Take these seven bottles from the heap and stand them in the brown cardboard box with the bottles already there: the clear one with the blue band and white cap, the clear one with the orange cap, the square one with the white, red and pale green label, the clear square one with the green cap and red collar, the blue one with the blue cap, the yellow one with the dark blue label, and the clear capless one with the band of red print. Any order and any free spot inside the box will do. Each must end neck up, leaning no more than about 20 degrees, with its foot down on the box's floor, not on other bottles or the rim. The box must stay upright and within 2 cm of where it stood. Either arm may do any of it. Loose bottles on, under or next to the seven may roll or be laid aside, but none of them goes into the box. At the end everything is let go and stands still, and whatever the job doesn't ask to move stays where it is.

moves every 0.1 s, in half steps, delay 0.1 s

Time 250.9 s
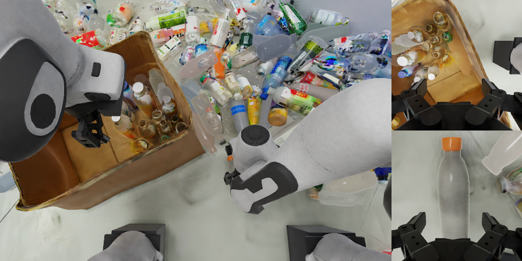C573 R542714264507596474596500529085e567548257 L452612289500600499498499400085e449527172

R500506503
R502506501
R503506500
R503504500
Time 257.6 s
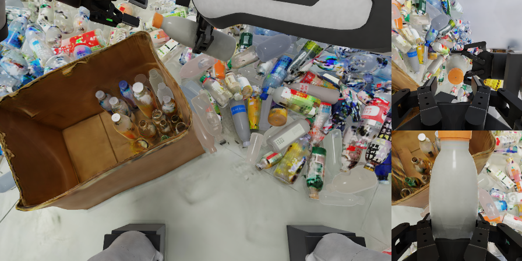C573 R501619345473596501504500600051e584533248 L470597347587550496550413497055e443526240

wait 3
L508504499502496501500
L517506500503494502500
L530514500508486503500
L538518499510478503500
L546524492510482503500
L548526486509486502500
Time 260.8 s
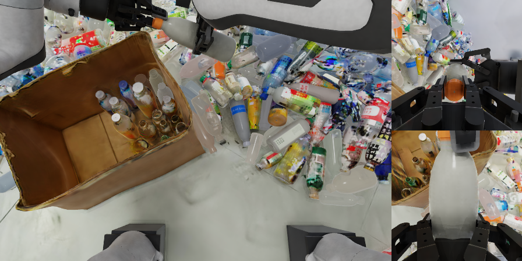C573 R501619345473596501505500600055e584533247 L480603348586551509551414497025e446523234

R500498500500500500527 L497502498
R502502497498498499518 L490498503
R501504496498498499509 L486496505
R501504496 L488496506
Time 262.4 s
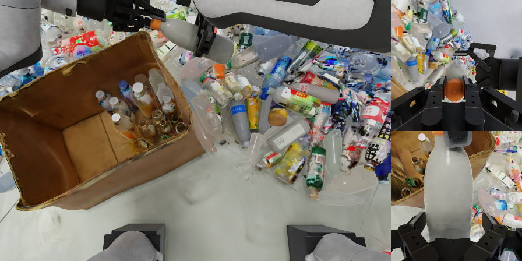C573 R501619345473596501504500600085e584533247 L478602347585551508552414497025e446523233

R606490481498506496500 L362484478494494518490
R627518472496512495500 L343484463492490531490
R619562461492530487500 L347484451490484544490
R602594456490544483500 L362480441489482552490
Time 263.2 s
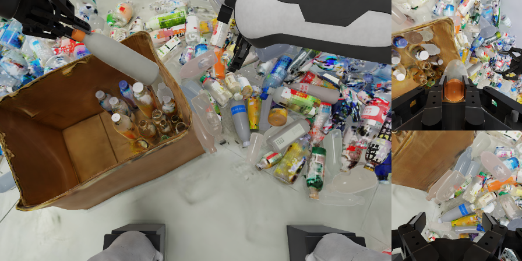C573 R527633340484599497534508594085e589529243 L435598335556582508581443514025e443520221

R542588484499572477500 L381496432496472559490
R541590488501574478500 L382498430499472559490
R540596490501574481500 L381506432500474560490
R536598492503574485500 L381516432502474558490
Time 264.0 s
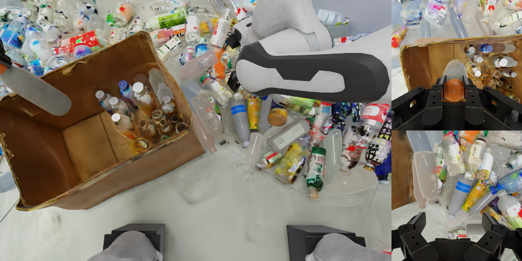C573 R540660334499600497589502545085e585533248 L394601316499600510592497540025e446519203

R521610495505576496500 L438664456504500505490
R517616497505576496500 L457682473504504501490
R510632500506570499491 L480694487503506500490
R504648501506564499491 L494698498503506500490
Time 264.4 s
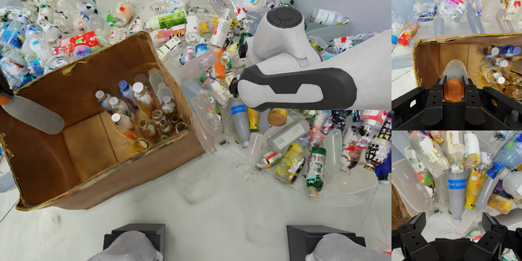C573 R545676333500600498600500509084e583538253 L382622308494599510590501543025e444519207

R498658503504546501494 L502700504503506500490
R492664504504530501500 L504698508504504498490
R487650510504516501500 L502690507
R483634517506510502500 L501684508
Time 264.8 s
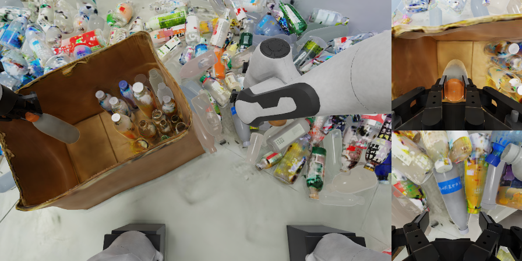C573 R547700330501600498599498487076e577549263 L382653307495599511591500542025e438522224

R482602521506506502500 L500656507
R481576523505506504500 L500630510
R482546521505504504500 L498594509
R483524520506504502500 L493566510
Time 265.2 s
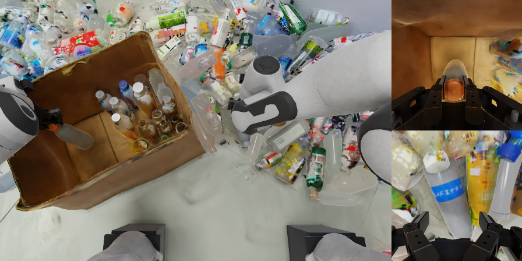C573 R547712330501600498599498486076e575558269 L383672307496599510591500542025e433527239

R484510518506504502500 L488546509
R487504515506504502500 L487538508
R486504512506504502500 L488528506
R487506510 L492520504
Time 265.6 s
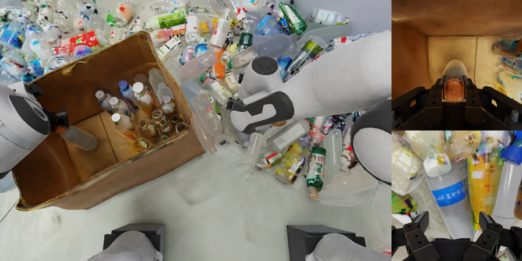C573 R546713332501600498599499485076e574560270 L383679308496599510591500541025e431530245

R490506507 L492514504
R492508504 L493510502
R498506503 L493508502
L493508502
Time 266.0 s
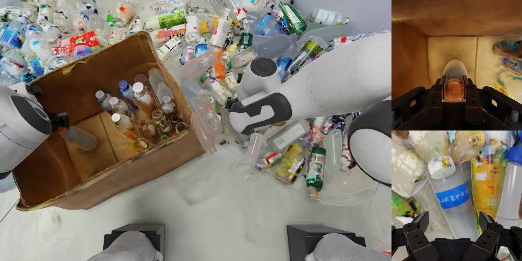C573 R545714333500600500599500484076e573561270 L383680308496599510591500541025e430531246

L494508501
L497508500
L498506499
L498506499
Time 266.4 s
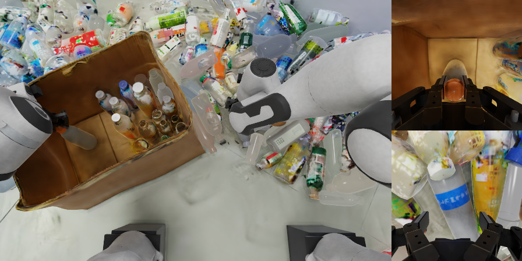C573 R545715333500600501599500483076e573562271 L382680308495599512591499541025e430532246

L498506499
L498506499
R500514500497496500500 L500504497499500502527
R499528502 L500502497499500502527
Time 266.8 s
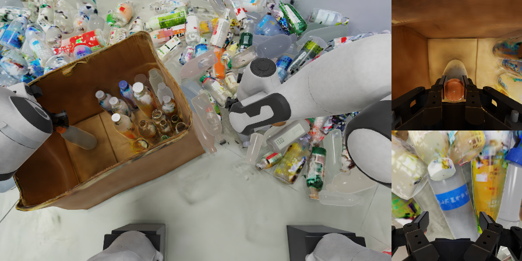C573 R545715333500600501599500484076e573562271 L382680308495599512591499541025e430532246

R498546503497494500500 L500502497499500502527
R496560505499494502500 L501500498500500500519
R488560506 L503496500500500500510
R481554509 L502494501
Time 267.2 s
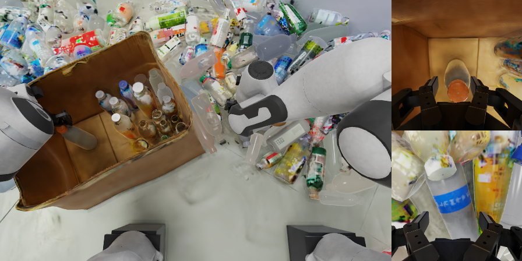C573 R545720333501600500599499485076e572565272 L382681308495599512591500541051e430532247

R477546508 L502484501
R471542509 L502472501
R475540507 L502450501
R478540506 L504428498
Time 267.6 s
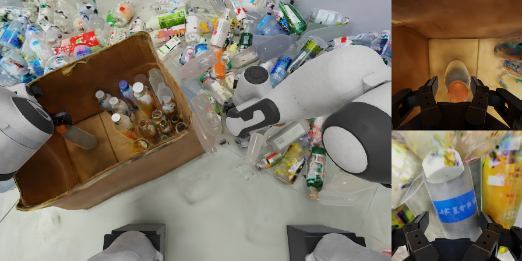C573 R543726333501600500599499486076e571571275 L381681309494599512591500541052e430532246

R485530504 L508400496
R489520504 L512378491
R490510503499500502460 L520360490
R492504504499500502460 L527350487
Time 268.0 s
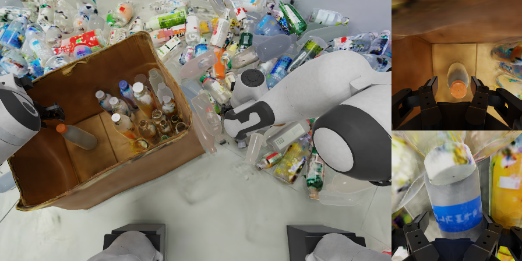C573 R542730334501600500599499487073e570575276 L380667311494599513592501540052e434527237

R492502501499500502460 L540348490
R492500501499500502460 L550350490496498495500
R494502498499500502460 L562358496496502489500
R496502499499500502460 L569366501495504484500
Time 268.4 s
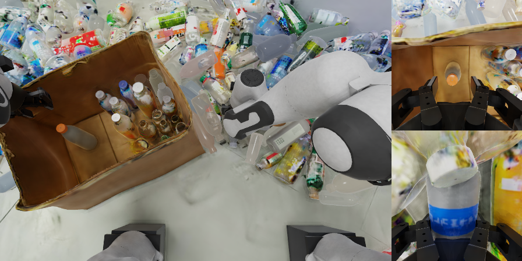C573 R541731334501600500599499487050e570576276 L384649313495599513592499539052e439521224

R493492485499500502460 L578378508493510475500
R491484471499500502460 L588386515493512470500
R491462451 L598402523494516461500
R490440433 L601414528495520456500
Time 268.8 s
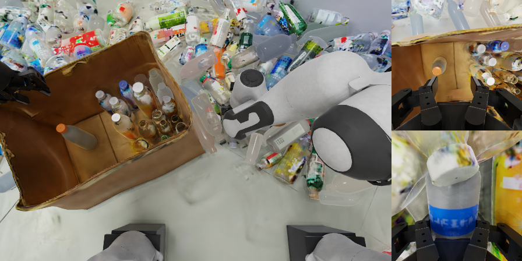C573 R541731333500600500599500487049e570575275 L395631316507599512593489535052e442519214

R500392430500502500490 L603428532494522454500
R509350434 L602436533496524452500
R521312448501516498490 L603446536496524452500
R533288459500528497490 L602456540496524452500
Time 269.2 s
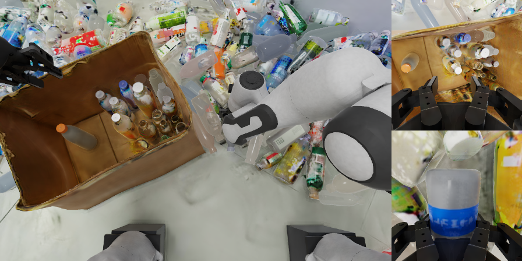C573 R537721328499600500599501486049e570566271 L411619321530595510592468525052e442519214

R540282463498550496490 L601462542497522453500
R543282462497566498490 L601464545498522452500
R536292465497578498490 L600462544500522453500
R526300465496584499490 L600460544501522451500
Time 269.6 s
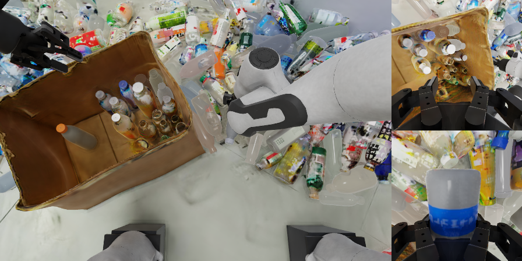C573 R540689329500600502591501459049e576544257 L429613329555583506582444514052e442521222

R507310470496588499490 L600460544501522451500
R491316478496588502490 L600458544501522451500
R471330489496588509490 L603458546502520454500
R456340500495586516490 L609456548503520455500
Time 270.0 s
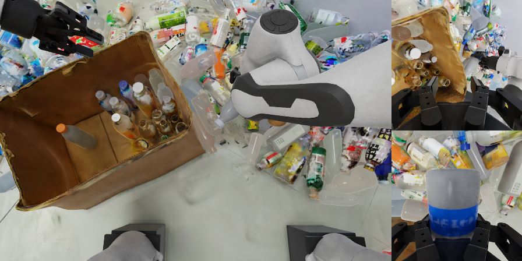C573 R539665329501600502570501428049e580533244 L443608335572569503569428506052e441522230

R446364510491578528490 L609456548503516462500
R441382516490572537490 L608456545503514470500
R436400520487566545490 L594460537501512478500
R433410523484564545490 L580464529499510484500
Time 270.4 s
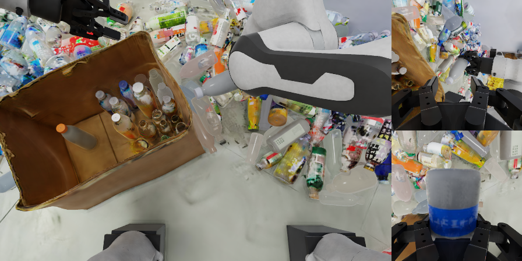C573 R529644333487599502536507407049e583528237 L459602343584555500555416499052e442525237

R421414529480558550490 L559470518497508490500
R412412535481552553490 L543474512495504494500
R404414539483540550490 L524480505494502495500
R402420542485530544490 L511484498492502497500
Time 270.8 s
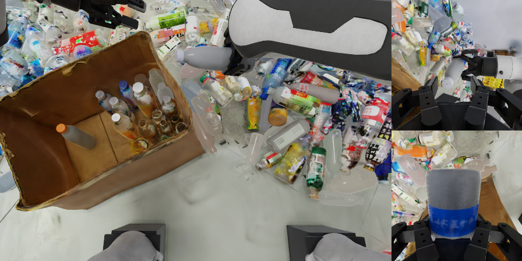C573 R517631339464593503507506400049e584528237 L469599347586551498551414495052e443526240

R417440535487518530490 L504488495493502500500
R431456529490510520490 L503490492493502500500
R457476518492506511490 L503490492491502498500
R476488509493504510490 L503492492491502498500
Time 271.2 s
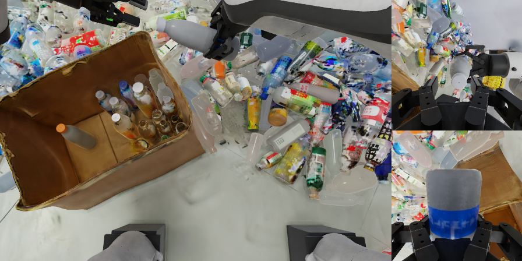C573 R505622345452588504496503400047e583529239 L469598348586550498550414495052e443526240

R489496502492502507460 L503494492493500500500
R497498498494500505460 L501496496
R498496496494500505460 L498498496
R498494496496500505460
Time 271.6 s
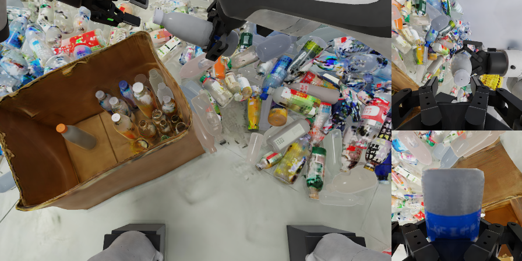C573 R504622346451587503496501400044e582530241 L470597347587550497550413498052e443526240

R498494496496500505460
R498496496 L497502498
R499498494
hold
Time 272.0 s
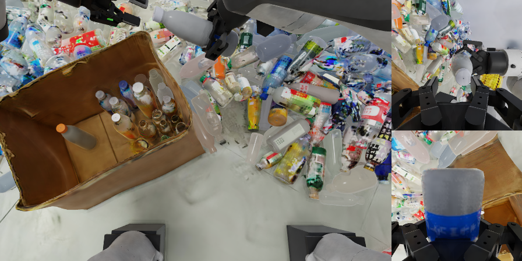C573 R504621345450586502495499400044e582530241 L470597347587550497550413498052e443526240

hold
hold
hold
hold
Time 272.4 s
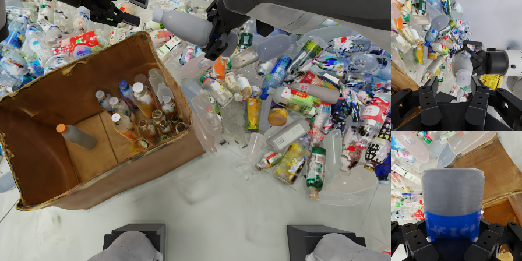C573 R503621345449586502495499400044e582530241 L470597347587550497550413498052e443526240

L508496496
L519490494
L539490491503498500500
L556492492504496498500
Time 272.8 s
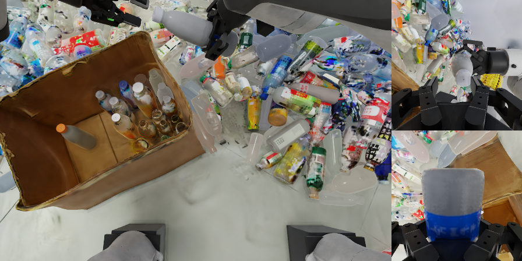C573 R503621345449586502496500400044e582530241 L471597347587550496550413498052e444526240

L559500491504494498500
L558508493502492497500
L548508496504492495500
L540508497502492494500
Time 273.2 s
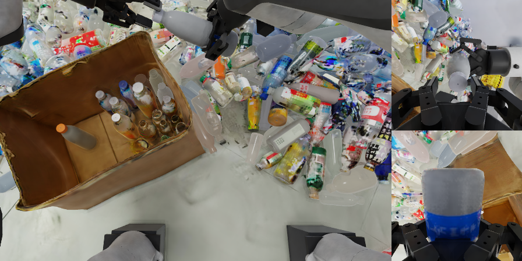C573 R503621345449586502496500400044e582530241 L478598346586551495551414497052e445526239

L527502500504490495500
L517498500504490495500
L512494501504490495460
L510492500504492495460
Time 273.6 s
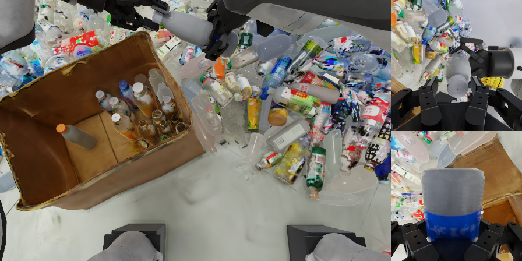C573 R504621345449586502496499400044e582530241 L481600346586551495551414497050e446525239

L512490501504492495460
L512490501504492495461
L507494500502492497471
L506498499502494497475
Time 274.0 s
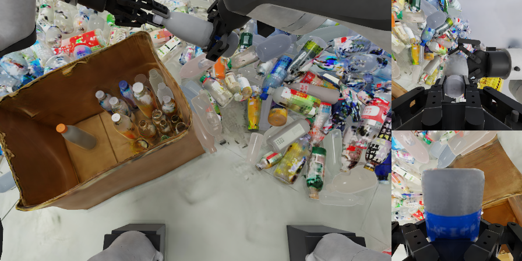C573 R504621345449586502496499400044e582530241 L481599346587550497550413497025e446525238

R496498499 L503498500501496498475
R496498499 L502500501501498498475
R496498499
R496498499
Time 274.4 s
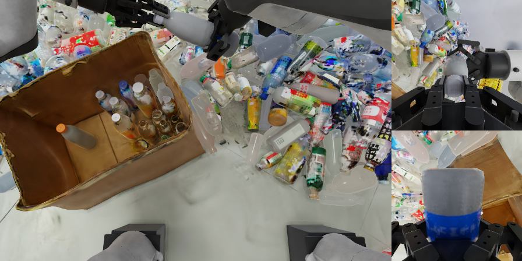C573 R504621345449586502496500400043e582530241 L482599346587549499549413498025e446524236

R496498499
R496498499
R496498499
R494498501
R496500499
R496500499
R496500499500502500540
R497500500500502500540
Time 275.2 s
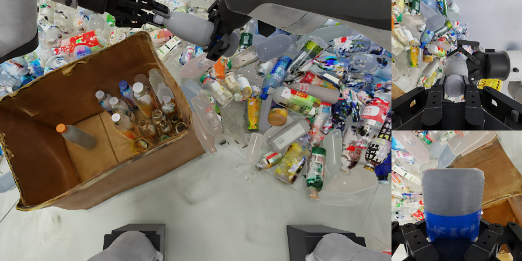C573 R504621345449586502496499400043e582530241 L482599346587549500549413498025e446524236

R497500500500502500540
R500502503503500500534
R508506509503500500525 L494502501
R513508510501500498517 L493502502
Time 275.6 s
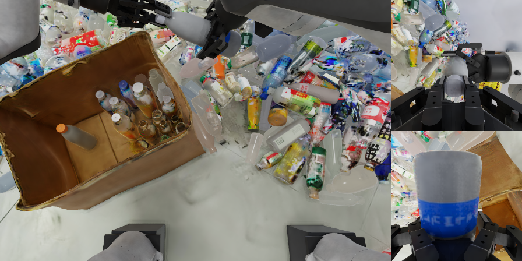C573 R502620344449586502495499400072e582530240 L483599346587549499549413498025e446524236

R514508508501500498508 L493500502
R512508507 L493500502
R509508504 L494500501
R505506504 L494500501
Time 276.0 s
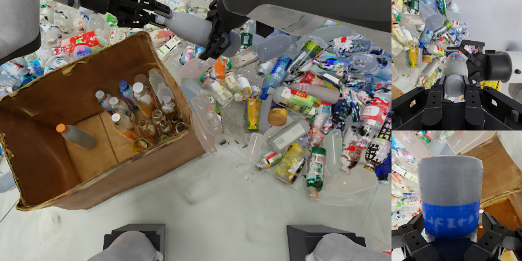C573 R503620345449586502494499400085e582530240 L483599346587549499549413498025e446524236

R500504503 L496500502
hold
hold
hold
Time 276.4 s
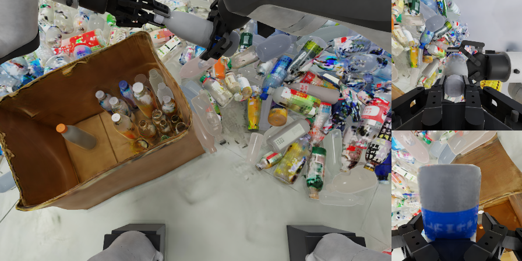C573 R504621345449586502495499400085e582530240 L482599346587549500549413498025e446524236

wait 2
L501500496
L501500496
R509494502 L485496497
R520486500 L468494496
R547474500 L430488488498502503490
R571464498 L397486481498502506490
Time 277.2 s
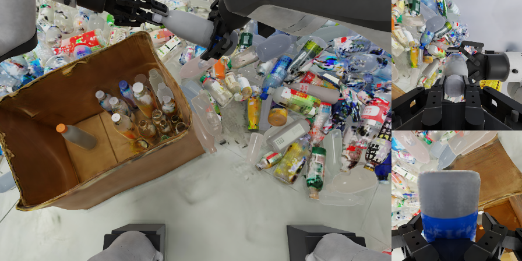C573 R505621345449586503495500400085e583529240 L480598346587549500549413498025e445524236

R607460490 L367486454493498520490
R634464477495500496500 L351486432489492534490
R653488469493502490500 L361486409484488548490
R659510463492506484500 L377480397481482556490
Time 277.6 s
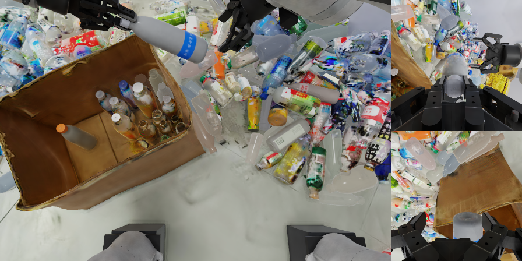C573 R521617349451587504493501400085e587527238 L457599341579561499561421502025e443523232

R655536463488510476500 L393478389483478560490
R646552461487514470500 L400484389486474562490
R640560462485518469500 L403490389489472562490
R638560465485522467500 L403494389491470563490
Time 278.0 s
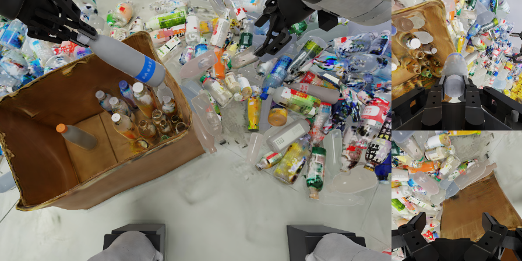C573 R541624347461592503489499401085e591526236 L441596329560580498580441513025e443520220

R638560468488526466500 L402498390494470562490
R640558472491528466500 L402502390497468565490
R638562475492528467500 L399512391500468564490
R635566478493528465500 L399520388501468566490
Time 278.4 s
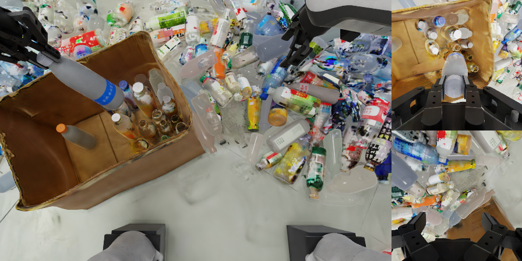C573 R565635345481598501477496403085e593526237 L421595313528596499592473528025e446519202

R627580482494528468500 L396548386503472557490
R618594485497530470500 L394572384506476549490
R600616489497528478500 L407610394506484532490
R586630491497526483500 L421638405506490519490
